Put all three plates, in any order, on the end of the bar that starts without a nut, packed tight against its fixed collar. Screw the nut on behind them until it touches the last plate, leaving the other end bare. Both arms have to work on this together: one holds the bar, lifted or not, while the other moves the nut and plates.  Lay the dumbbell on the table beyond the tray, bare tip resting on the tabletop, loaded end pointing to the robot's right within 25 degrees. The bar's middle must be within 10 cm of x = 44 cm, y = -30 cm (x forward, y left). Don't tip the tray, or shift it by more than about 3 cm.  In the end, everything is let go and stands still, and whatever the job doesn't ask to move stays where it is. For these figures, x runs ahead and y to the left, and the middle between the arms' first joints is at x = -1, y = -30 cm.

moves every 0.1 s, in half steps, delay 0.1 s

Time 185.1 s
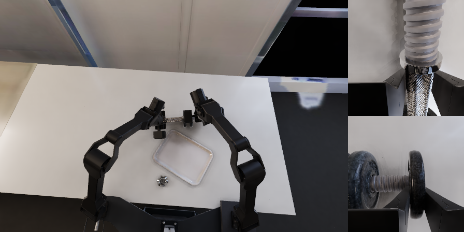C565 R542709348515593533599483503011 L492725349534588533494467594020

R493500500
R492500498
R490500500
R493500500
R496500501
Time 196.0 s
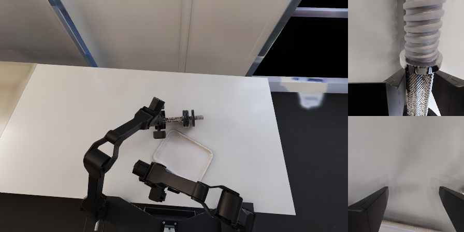C565 R490727271503600502404502529061 L492725349534588533494467594019

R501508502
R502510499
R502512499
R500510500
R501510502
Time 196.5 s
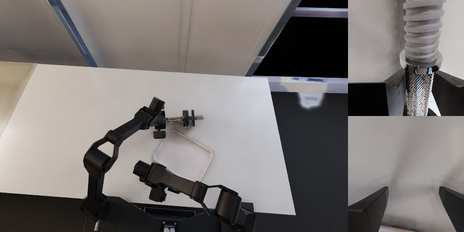C565 R490729270503600502404502529061 L492725349534588533494467594019

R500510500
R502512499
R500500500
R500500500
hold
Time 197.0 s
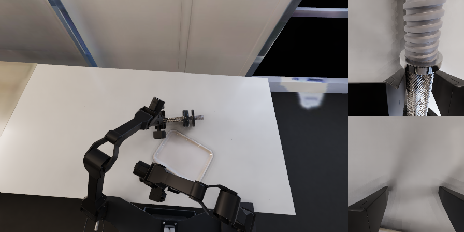C565 R490729271502600502404502529061 L492725349534588533494467594019

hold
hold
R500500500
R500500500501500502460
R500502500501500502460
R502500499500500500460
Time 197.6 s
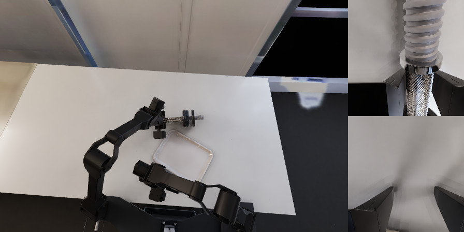C565 R489729271502600502404501529037 L492725349534588533494467594019

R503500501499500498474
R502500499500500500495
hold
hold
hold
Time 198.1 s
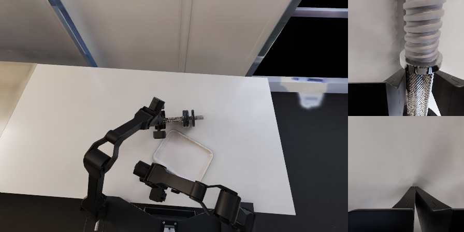C565 R490729271502600502404501529000 L492725349534588533494467594019

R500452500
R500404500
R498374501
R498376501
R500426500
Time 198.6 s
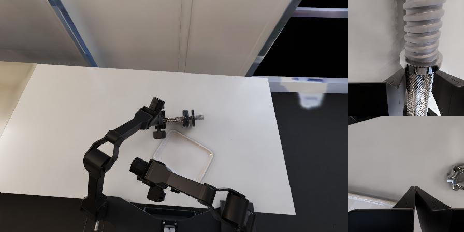C565 R489712271502600502404502529000 L492725349534588533494467594019

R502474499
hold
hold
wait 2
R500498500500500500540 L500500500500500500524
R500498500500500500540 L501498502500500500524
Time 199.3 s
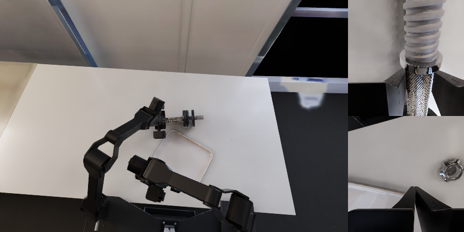C565 R489706271502600502404501529004 L492725349534588533494467594020

R500500500500500500540 L500500500500500500522
R500500500500500500540
R500500500500500500538
R500500500500500500528
R498500501500500500506
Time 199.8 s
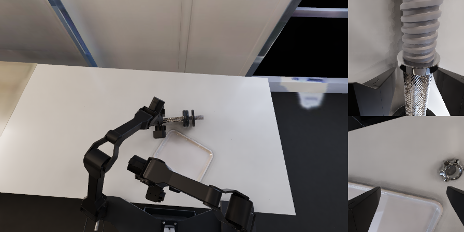C565 R489706271502600502404501529084 L491725349534588533493467594043

hold
hold
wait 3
L497490495
L492480491
L490470490
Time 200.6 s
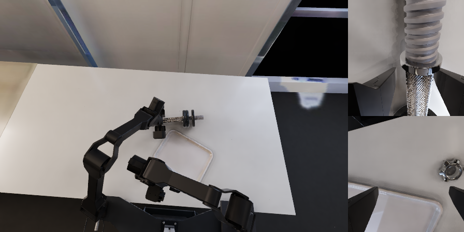C565 R489706271502600502404502529085 L491725348533588533494468594042

L492468491
L492468491
L490470492
L491472494
L494476495
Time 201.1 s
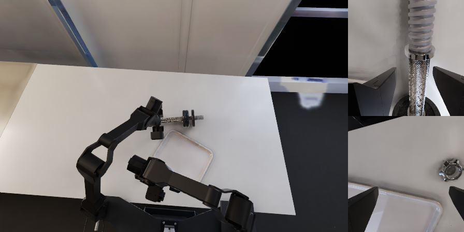C565 R489706271502600502404501529085 L489719345533589532494468595042

L495482496
L497482499500500500540
L499478503502500499540
L502476503503500501530
L502480503503500501508
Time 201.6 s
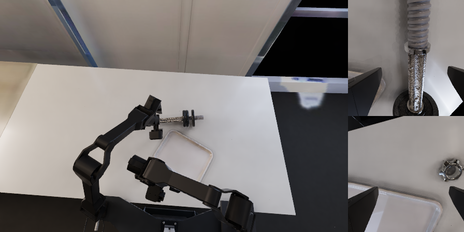C565 R489706271502600502404502529085 L488715344533589532494469595082

L502482503
L501482504
L501482504
L501482504
L502484503
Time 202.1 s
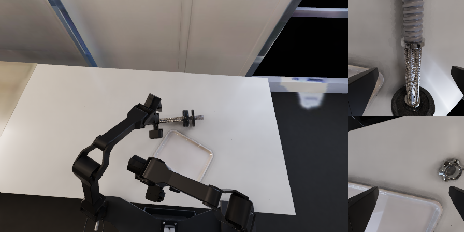C565 R489706271502600502404502529085 L488712344533589532494468595086

L501484504
L502484503
L501484504
L502484503
L499484503
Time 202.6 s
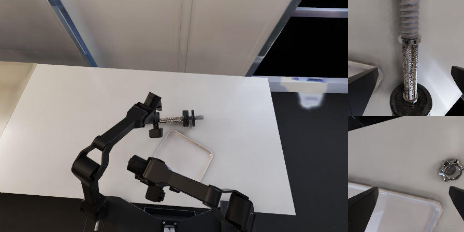C565 R489706271502600502404502529085 L488710344533589532494468595086

L501484502
L501484504
L502486503
L499490503
L501494502
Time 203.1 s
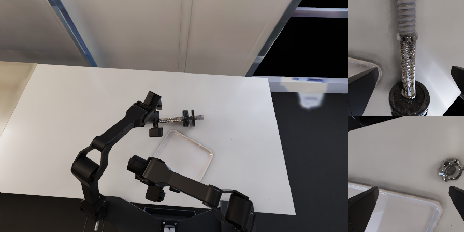C565 R489706271502600502404502529085 L488708345533589532494468595086

L499494503
L501494502
L499494503
L501496502
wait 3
L480498514499494498500
L425502543500480500500
L361502570500464500500
L326504575500456500500
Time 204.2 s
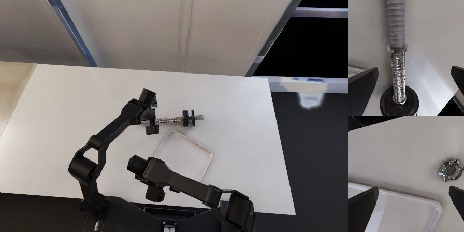C565 R489706271502600502404502529085 L479707350531588535486468594086

L330502560500458500500
L380504534498472501500
L449504511498488501500
L493500500
hold
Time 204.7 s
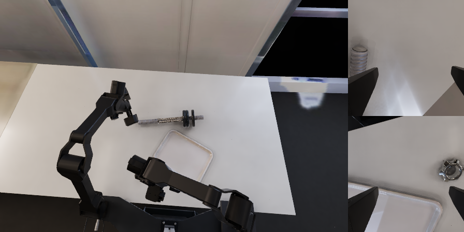C565 R489706271502600502404502529085 L450707360520589542463468587086

hold
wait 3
R491502504500504500500
R465510512500514500500
R434522524499530498500
R416534529499538498500
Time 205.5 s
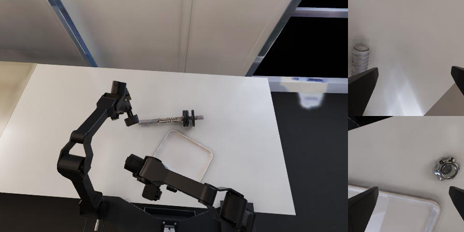C565 R485707273503600502406502535085 L451708360520589541464468587086

R416544529500540500500
R430544522498536501500
R455532512498524501500
R481514504500510500500
R496502501
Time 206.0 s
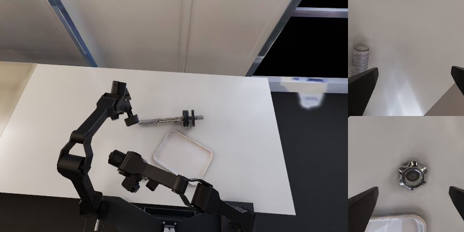C565 R469717278504600501419502559085 L451708360520589541463468587086

hold
hold
hold
R500504500500500500477
R500508500500500500477
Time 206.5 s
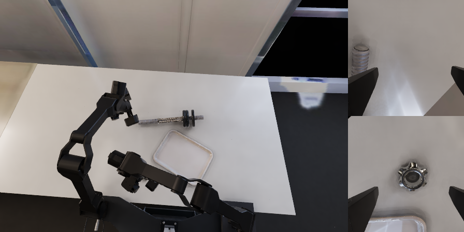C565 R469717278504600501419502559079 L451708360520589541463468587086

R500510500500500500489
R500508500500500500509
R500508500
R500510500
R500510500
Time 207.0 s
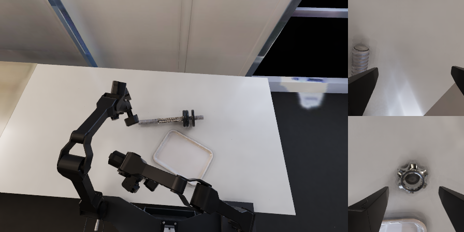C565 R469719278504600501419502559060 L451708360520589541463468587086

R500510500
R500506500
R502508499
R500508500
R502510499
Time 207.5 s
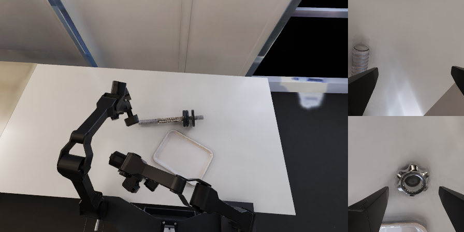C565 R469721278504600501419502559060 L451708360520589541463468587086

R500508500
R499510498
R499510498
R499510498
R502510499499502498500
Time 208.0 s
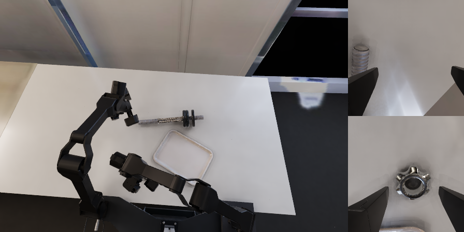C565 R469723278504600501419502559060 L451707360520589541463468587086

R502506499
R500506500
R499508498
R500510500
R500508500
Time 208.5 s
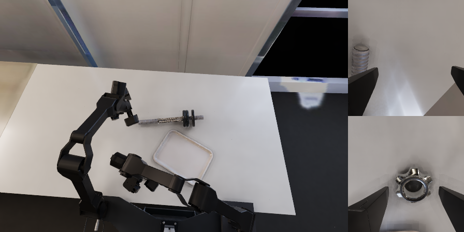C565 R469725278504600501420503560060 L451707360520589541463468587086

R500508500
R502510499
R502510499
R502508499
R499508498
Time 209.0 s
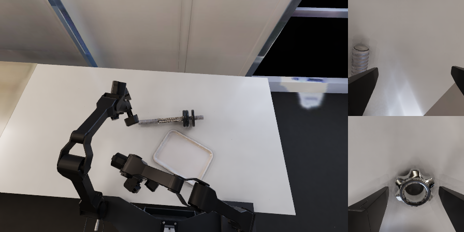C565 R469727278504600501420503560060 L451707360520589541463468587086

R499510498
R500510500
R500510500
R502510499
R502508499
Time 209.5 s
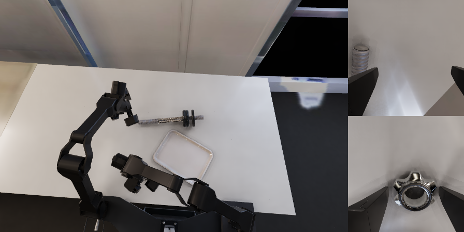C565 R469729278504600501420503560060 L451707360520589541463468587086

R500500500
hold
hold
hold
hold
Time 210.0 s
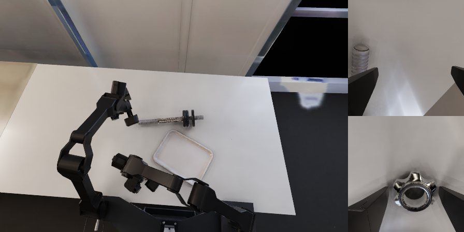C565 R469729278504600501420503560060 L451707360520589541463468587086

R500500500
R500500500500500500460
R500500500500500500460
R500500500500500500460
R500500500500500500460
R500498500500500500460
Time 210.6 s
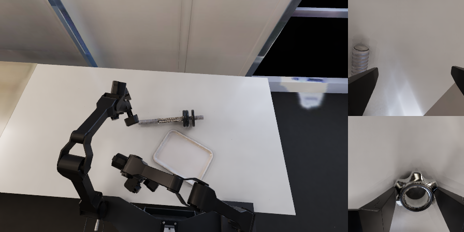C565 R469729278504600501420503560042 L451707360520589541463468587086

R500500500500500500460
R500458500
R500420500
R498396501
R498394501
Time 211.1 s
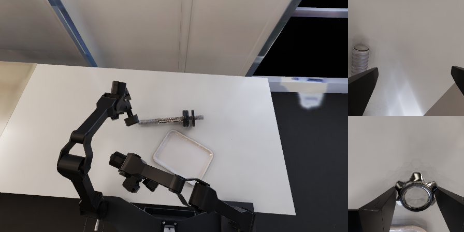C565 R469720278505600501420503560042 L451707360520589541463468587086

R500438500
R497476499
hold
hold
hold
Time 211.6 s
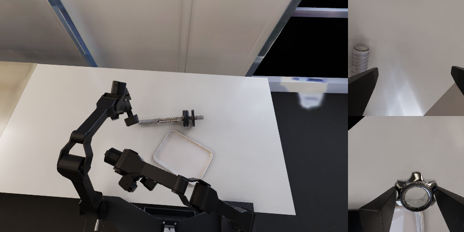C565 R468710278505600501420503560042 L451707360520589541463468587086

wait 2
R498498504502496503490
R494500509503492508490
R491500511505488511490
R489498515507484514490
R486498519509482516490
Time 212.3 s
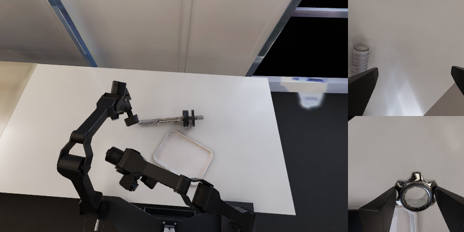C565 R467710280497600504416496554042 L451707360520589541463468587086

R484496523510478518490
R485494527514476520490
R486492529518474522490
R488488528520472522490
R489486530523470523490
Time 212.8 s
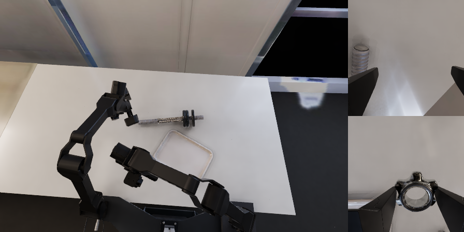C565 R463708287478597513409475534042 L451707360520589541463468587086

R493484532526468523490
R494480531530468523490
R499476530535468522490
R503472529536470521490
R509470528539470521490
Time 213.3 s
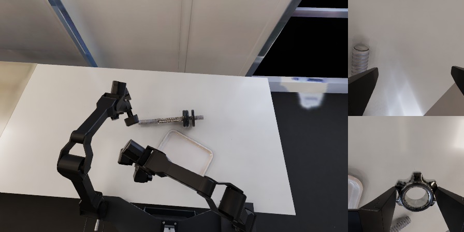C565 R462703294457586526411454503042 L451707360520589541463468587086

R514466527543472519490
R519464521544474518490
R524460520547476516490
R527462515549476515490
R532460512550480512490
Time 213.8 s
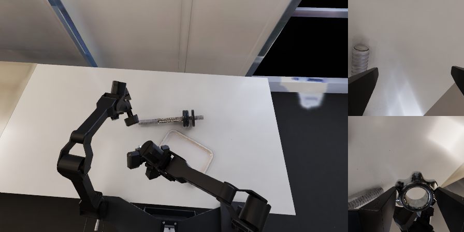C565 R466694300436565541423448464042 L451707360520589541463468587086

R536460507548484510490
R538462503547486509490
R540464499547488509490
R544464496545490508490
R543464495543492506490
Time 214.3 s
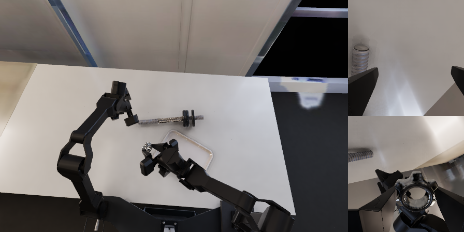C565 R475684301425540553434463435042 L451707360520589541463468587086

R540470491539494504490
R538474491536496502490
R535476490531498503490
R529480489526498502490
R524484493521500502490
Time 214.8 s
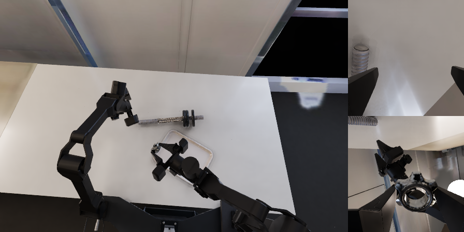C565 R484677299421520559438483423042 L451707360520589541463468587086

R517488493516500501490
R509494496510500500490
R503498498
hold
hold
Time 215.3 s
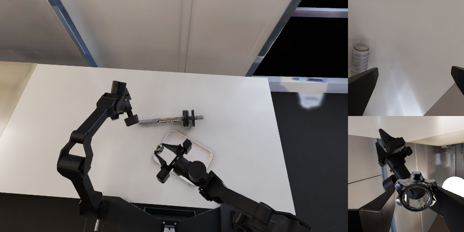C565 R487675298421514560439490421042 L451707360520589541463468587086

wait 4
L525500495501506502500
L585498475498518504500
L652500445497532507500
L684498418498540508500
L666500409498538508500
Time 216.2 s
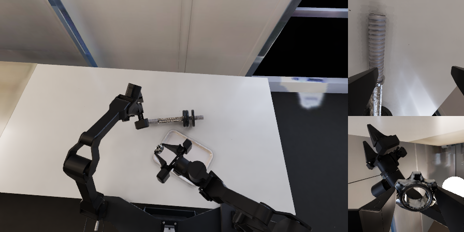C565 R487675298421514560439490421042 L471707353524590537478467592086

L611500432497526507500
L544500472499510503500
L507500495
L497504499
hold
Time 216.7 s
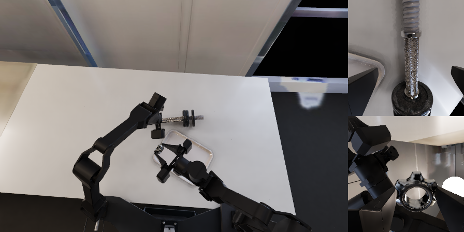C565 R487675298421514560439490421042 L489707342526591533494467594086

hold
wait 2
L509506503498498504474
L521512505498496508474
L526512506500496510488
L526512506498496508509
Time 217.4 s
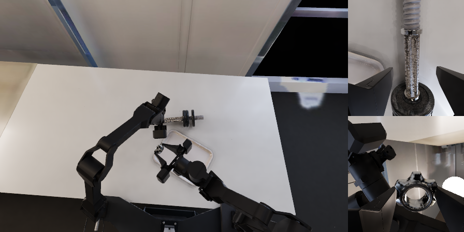C565 R487675298421514560439490421042 L492708343522592533494468594057

L526512506498498508500
L526512506498496508500
L523512506500496507500
L523514506498496508500
L525512507498498508500
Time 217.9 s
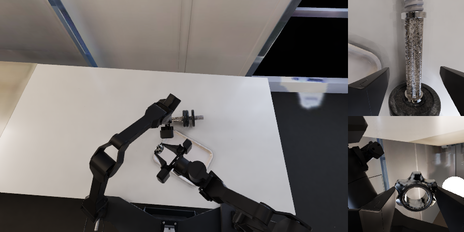C565 R487675298421514560439490421042 L498711344515593533493468594059

L526512506500498510500
L526512506500496510500
L525514505498496508500
L523512506500496507500
L521512505500496507500
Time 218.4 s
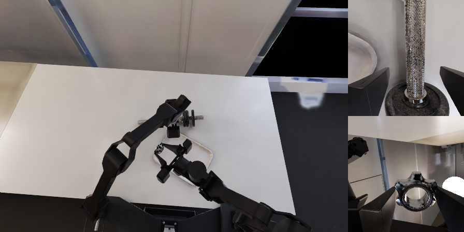C565 R487675298421514560439490421042 L504715346506594532493468595059

L515508504
L512510504498500501487
L509512506500500500487
L508514504
L506514505
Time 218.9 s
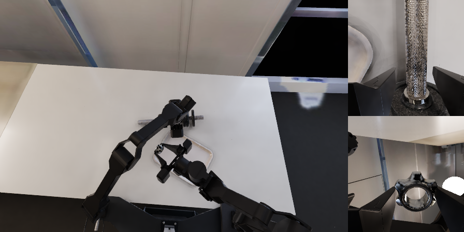C565 R487675298421514560439490421042 L507717347503595532493468594045

L506512505
L506510505
L508508504
L507508503
L504508502
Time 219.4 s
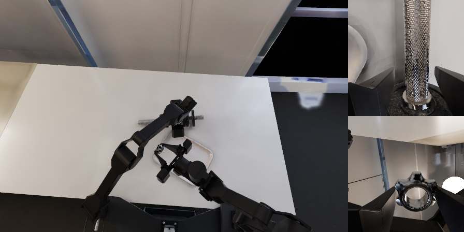C565 R487675298421514560439490421042 L508720348503594533493468594047

L502510503
L505508504
L505508504
L505508504
L505508504
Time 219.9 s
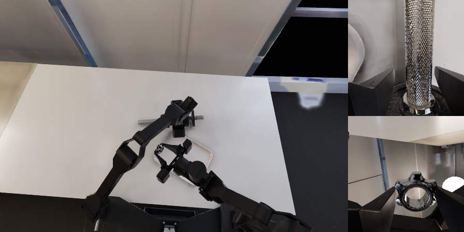C565 R487675298421514560439490421042 L509722349503594533493468594047

L507508503
L506510501
L504510502
L504508502498500501460
L503506501498500501460
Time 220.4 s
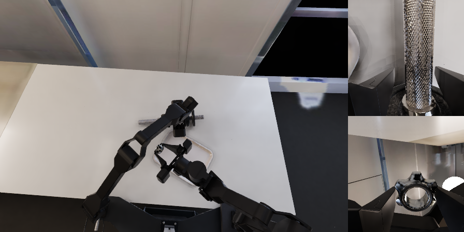C565 R487675298421514560439490421042 L510723350503594533493467594039

L502504499500502500468
L501502497500502500482
L501504497498500501482
L500502500498500501482
hold
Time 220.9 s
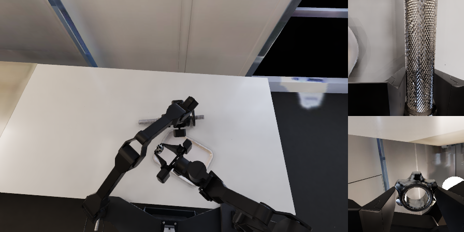C565 R487675298421514560439490421042 L510723350502595533492468594018

hold
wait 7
L500498500
L500496500502500499490
L500492500
L500492500503500501490
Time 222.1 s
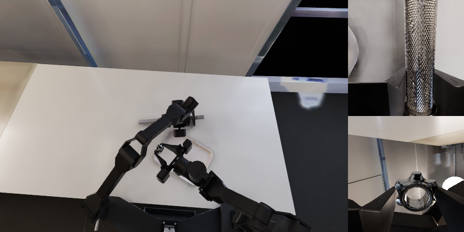C565 R487675298421514560439490421042 L510723350502594533493467594018

L501486502504498499490
L501480502504498499490
L502478499504500499490
L501474502506500498490
L501472502507500500490
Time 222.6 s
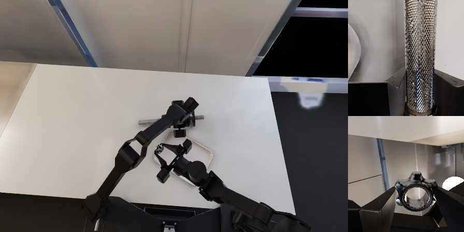C565 R487675298421514560439490421042 L510723349501594533492467594018

L502468506509500499490
L499464506507500493490
L499458506506500488490
L497456507507498485490
L498452508509498484490
